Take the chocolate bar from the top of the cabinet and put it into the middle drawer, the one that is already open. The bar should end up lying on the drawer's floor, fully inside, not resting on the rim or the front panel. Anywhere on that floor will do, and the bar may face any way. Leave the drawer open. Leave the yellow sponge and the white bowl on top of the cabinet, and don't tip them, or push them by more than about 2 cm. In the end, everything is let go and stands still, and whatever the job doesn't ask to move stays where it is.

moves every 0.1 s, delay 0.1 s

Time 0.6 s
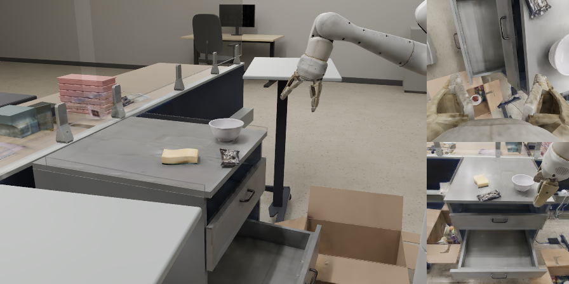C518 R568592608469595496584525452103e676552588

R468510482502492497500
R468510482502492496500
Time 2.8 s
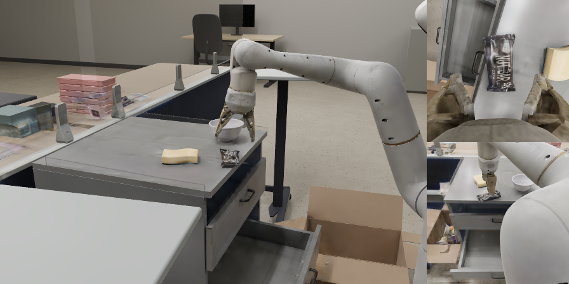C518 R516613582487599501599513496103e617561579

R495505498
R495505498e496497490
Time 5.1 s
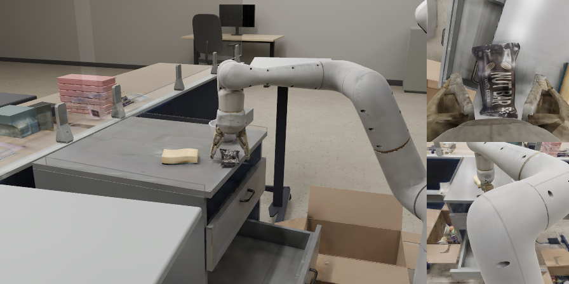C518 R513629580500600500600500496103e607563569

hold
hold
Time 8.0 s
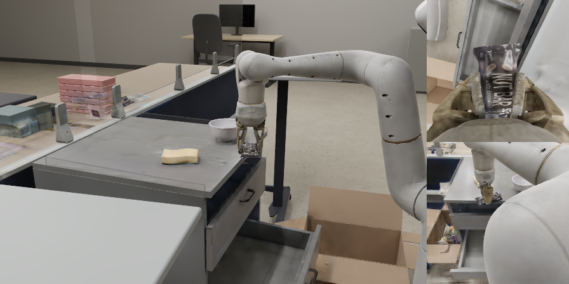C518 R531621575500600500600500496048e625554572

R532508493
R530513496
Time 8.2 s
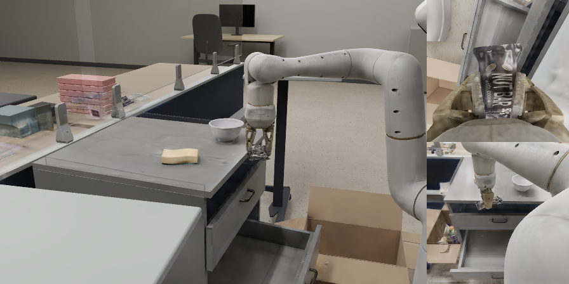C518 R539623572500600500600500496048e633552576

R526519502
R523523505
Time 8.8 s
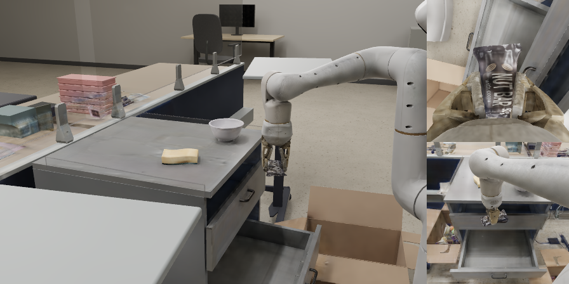C518 R550637575499600500600501496048e643551581

R509532511
R508533511
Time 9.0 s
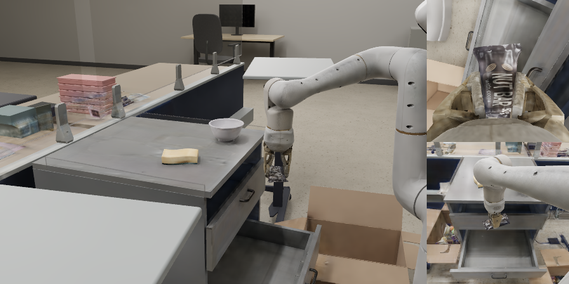C518 R551643577499600499600501496048e644551581

R507534511
R506535511
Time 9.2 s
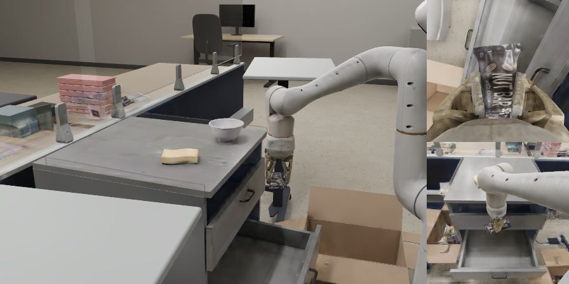C518 R553652580499600499600501496048e643552581

R506535511
R506534511
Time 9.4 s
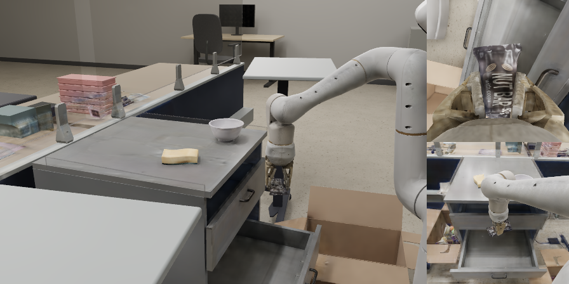C518 R554658582499600499600501496048e642552581

R506534512
R506535512
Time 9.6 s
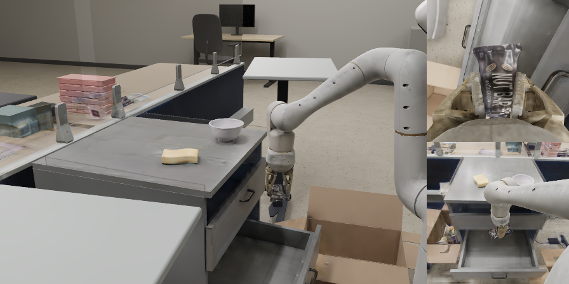C518 R554663584499600499600501496048e640552581

R506535512
R506535512
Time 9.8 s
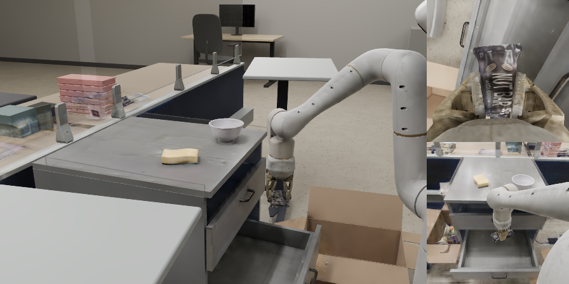C518 R555672586499600500600501496048e637553581

R506535512
R507535512
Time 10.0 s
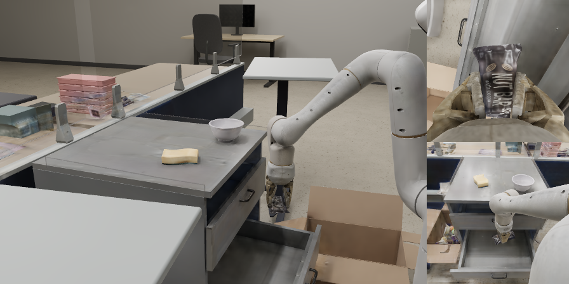C518 R556678589498600500600502496048e634554580

R507535511
R507535511
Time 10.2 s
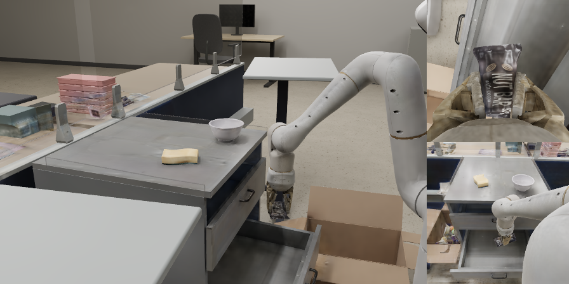C518 R556685591498600500600502496048e630555580

R506536511
R506536511
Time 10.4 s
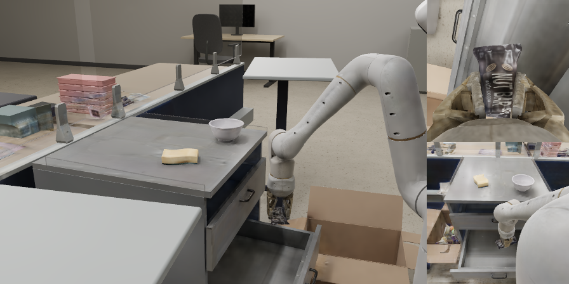C518 R557690592498600500600502496048e628557580

R507536511
R507536511
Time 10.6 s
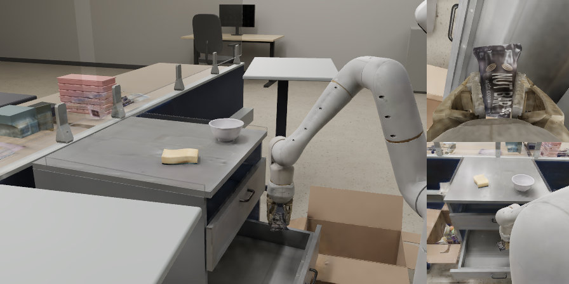C518 R557697594498600500600502496048e623559580

R507537510
R507537509
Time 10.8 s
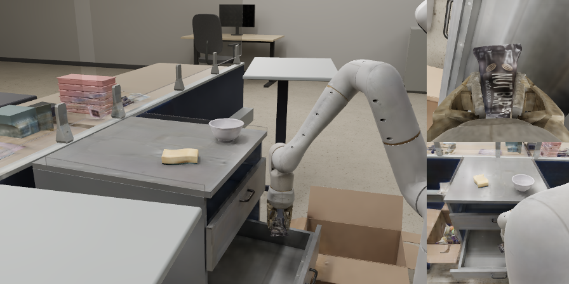C518 R558705597498600500600502496048e618562581

R507537509
R506537508e478520507
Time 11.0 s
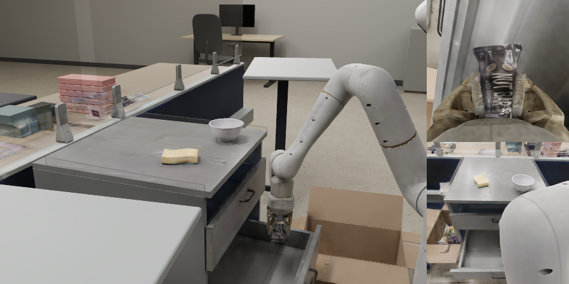C518 R559711598498600500600502496048e614565581

R506537507e478521507
R505537507
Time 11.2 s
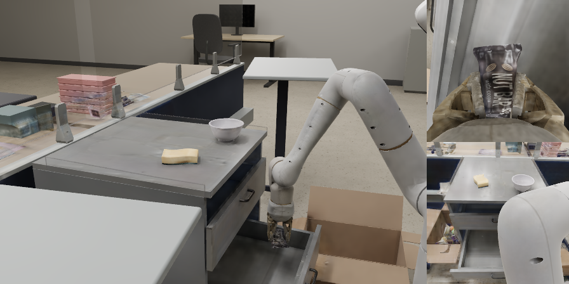C518 R559719600499600500600501497048e609570582

R505537506
R505538505
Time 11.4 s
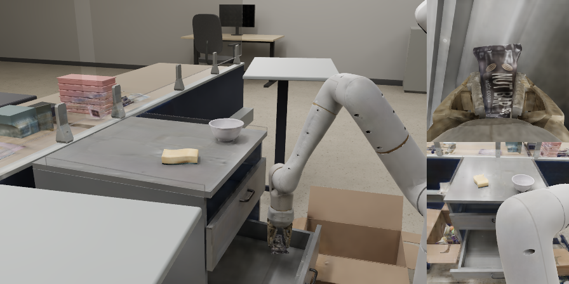C518 R560726601499600500600501497048e604574583

R505535505
R505530504
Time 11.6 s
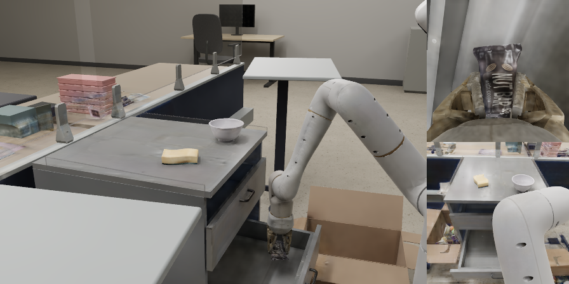C518 R560733602499600500600501497048e600578583

R504524504
R503514502
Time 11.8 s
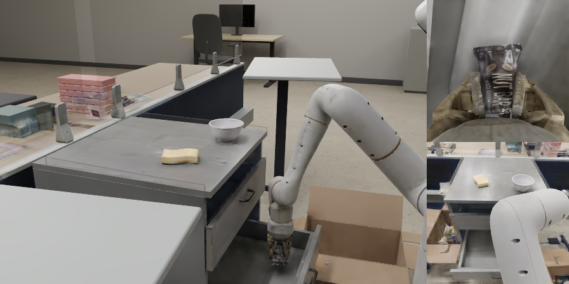C518 R560737602499600500600501497048e597581583

R502511502
R501512502
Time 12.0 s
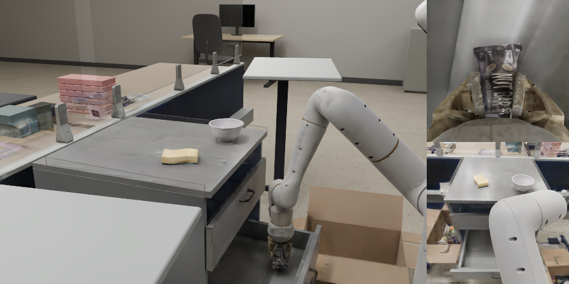C518 R560740602499600500600501497048e595583583

R501513501
R502511501
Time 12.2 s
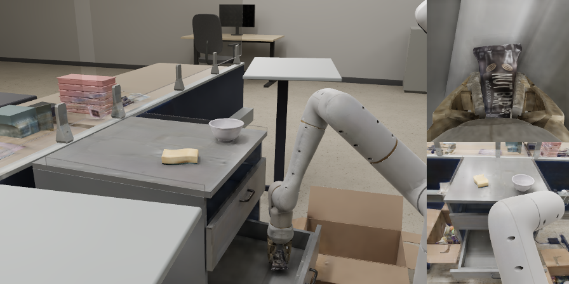C518 R561742603499600500600501496048e594585583

R501508501
R501507501
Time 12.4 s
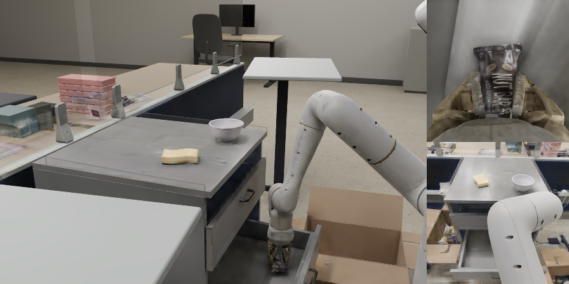C518 R561744603500600500600500496048e593586583

R500507501
R501508501
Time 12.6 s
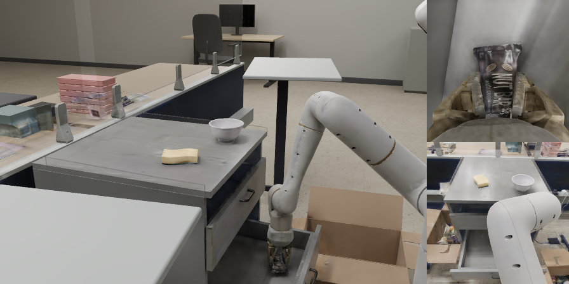C518 R561745603499600500600501496048e592587583

R501507501
R501505501
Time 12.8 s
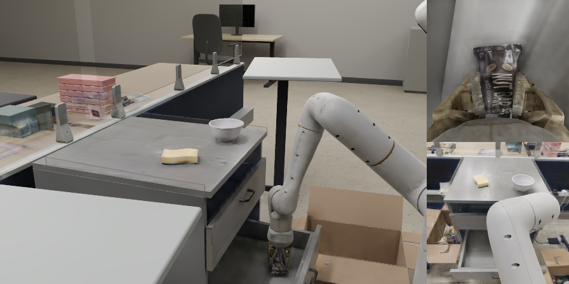C518 R561746603499600500600501496048e591588583

R500503500
R500501500
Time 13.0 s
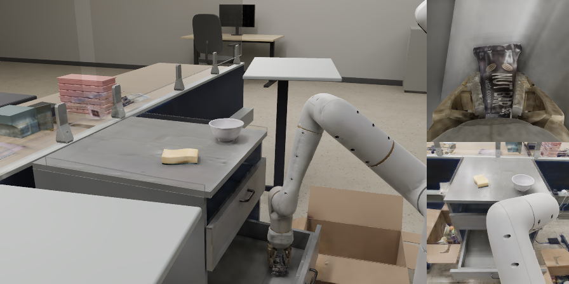C518 R561746603500600500600500496048e591588583

hold
R500501500500500500532
